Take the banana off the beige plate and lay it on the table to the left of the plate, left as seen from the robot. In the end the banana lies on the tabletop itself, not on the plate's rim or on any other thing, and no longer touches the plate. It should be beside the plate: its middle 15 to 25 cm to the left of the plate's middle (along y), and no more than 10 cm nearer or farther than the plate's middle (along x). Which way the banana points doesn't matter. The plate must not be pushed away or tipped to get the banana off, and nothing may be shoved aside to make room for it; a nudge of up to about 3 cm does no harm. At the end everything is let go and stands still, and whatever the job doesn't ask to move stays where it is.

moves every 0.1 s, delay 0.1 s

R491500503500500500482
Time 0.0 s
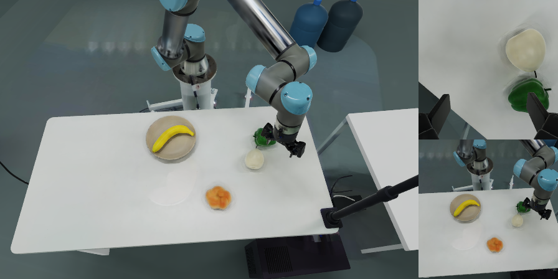C561 R566700348511599497576489436088

R483500506500501500482
R468500511500501501483
R460499514
R445500519500502501500
R438500522500503501500
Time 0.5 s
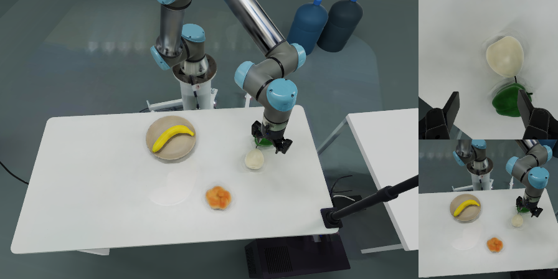C561 R554701352510599498576491435070

R432501524501504502500
R432501523501504503500
R432501523501504503500
R432500523500504503500
R433500524500504502500
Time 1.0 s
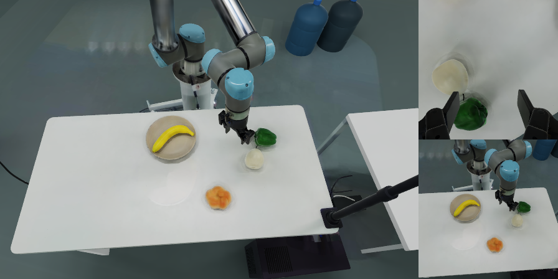C561 R524702363506600499572494431070

R432501524500505502500
R432501524501505502500
R432501523501504503500
R433505523501503503500
R433509524500503502500
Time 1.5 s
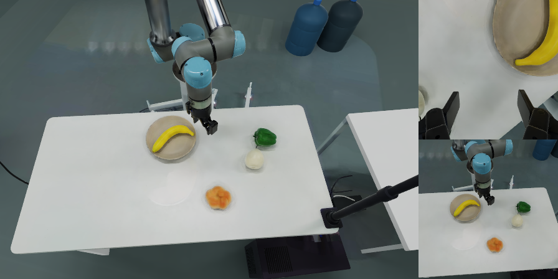C561 R493703374502600500567498426070

R436518523500503502500
R438525521500503501500
R452534516
R462537513
R479535508
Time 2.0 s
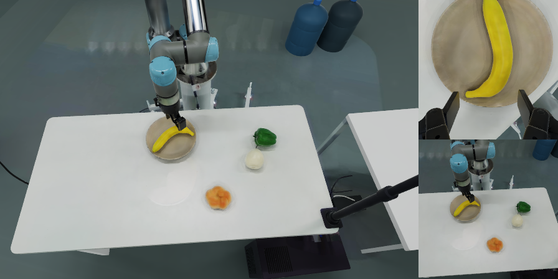C561 R466713384500600500564500423070

R485531506
R493522502
R495517502
R498508500
R500504500
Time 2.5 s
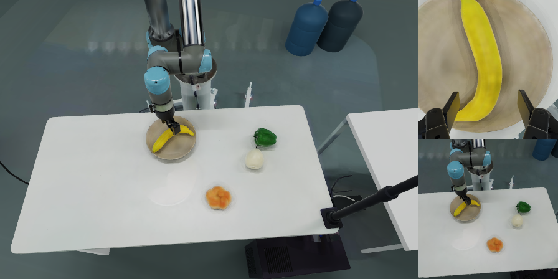C561 R461724386500600500564500423070

hold
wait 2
R500506501
R499512501
R498520503
R498523502
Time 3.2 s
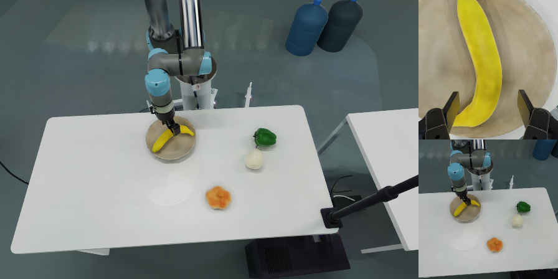C561 R461727386500600500564500423070

R499521502
R499517501
R500512501
R500509501
R500505500500499501460
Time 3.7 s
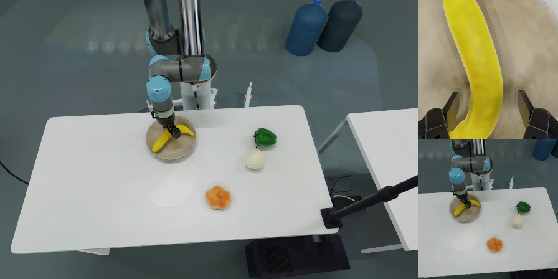C561 R460735386500600500564500423070

R500502500500499501460
R499501500500500500460
R500500500500500500460
R500500500500500500461
R500500500500500500464
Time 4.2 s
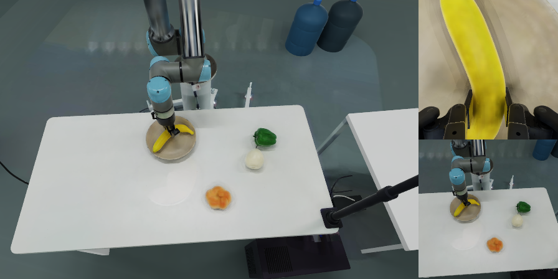C561 R460736386500600500565500424036

R500500501500500500465
R500500501500500500465
hold
hold
hold
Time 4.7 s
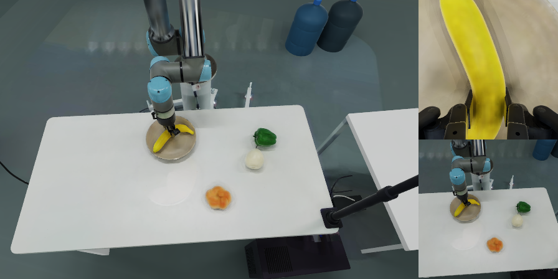C561 R460736386500600500565500424035

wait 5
R499493500
R499486500
R502473499
R505467498
R523463492
R538465488
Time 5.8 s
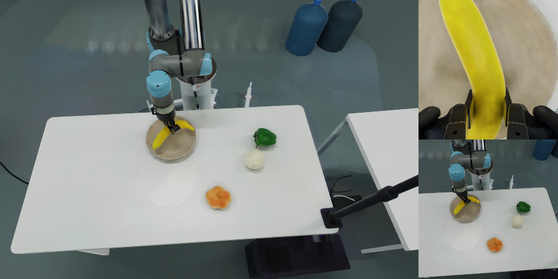C561 R462727386500600500565500424035

R554477484
R557490484
R560499482
R561500482
R561501482
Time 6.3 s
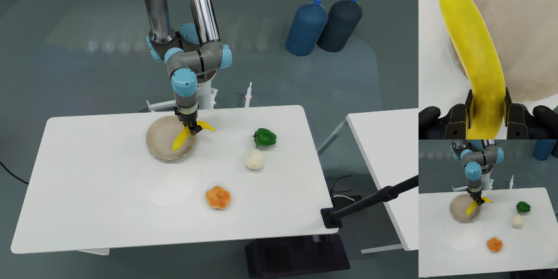C561 R485720379500600500565500424035

R561504483
R549512486
R539519488
R520522494
R511520496
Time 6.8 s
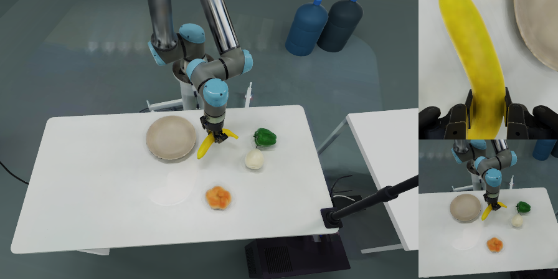C561 R508725373500600500565500424035

R502511499
R501505499
hold
hold
R500507499
R501515499
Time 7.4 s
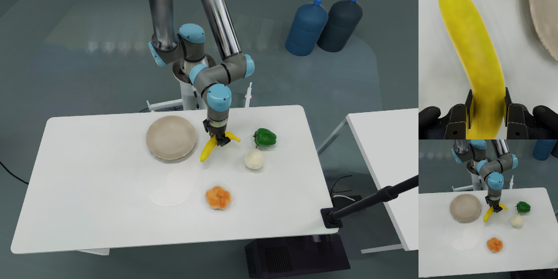C561 R510729372500600500565500424035

R500520500
R500520500
R500515500
R500511500
R500504500
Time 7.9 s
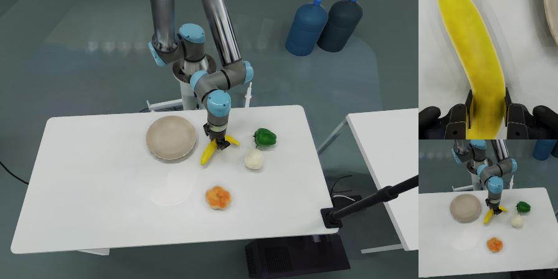C561 R510736372500600500565500424035

R500502500
hold
hold
R500500500501500500540
R500500500501500500540
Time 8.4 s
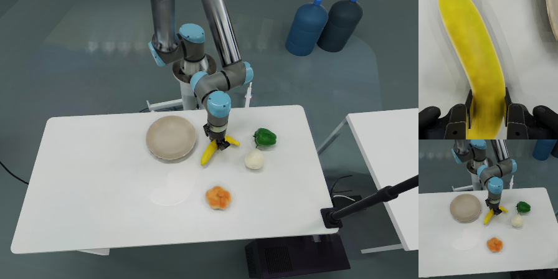C561 R510737372500600500565500424035

R500499500501500500540
R500499500500500500540
R500492500500500500533
R500485500500500500521
R500470500500500500509
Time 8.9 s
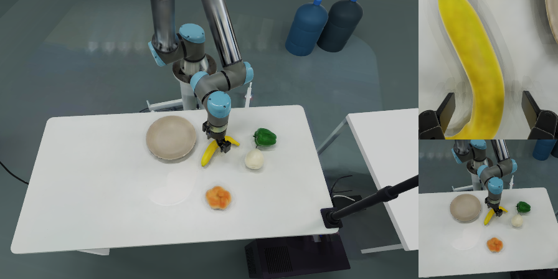C561 R510736372500600501565501424084

R500460500
R500448499
R500443499
R501447499
R500454500
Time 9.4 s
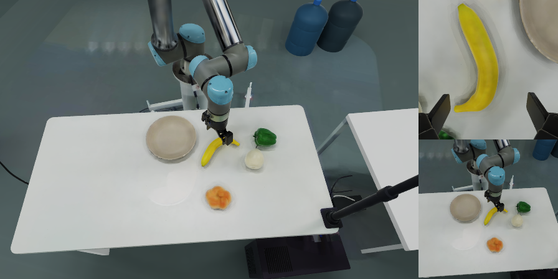C561 R510716372500600501565501424088

R500474500
R500487500
hold
hold
hold
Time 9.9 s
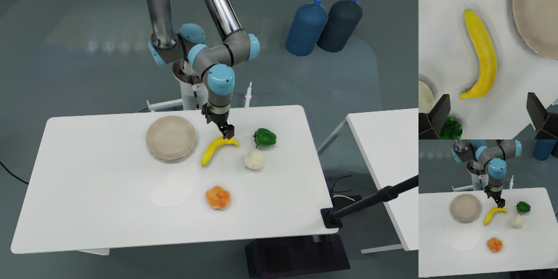C561 R510707372500600501565501424088

hold
hold
hold
hold
hold
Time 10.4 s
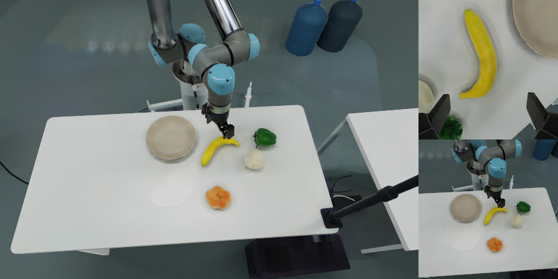C561 R510707372500600501565501424088

hold
hold
hold
hold
hold
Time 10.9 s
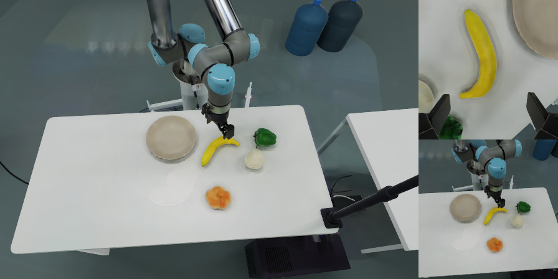C561 R510707372500600500565501424088

done
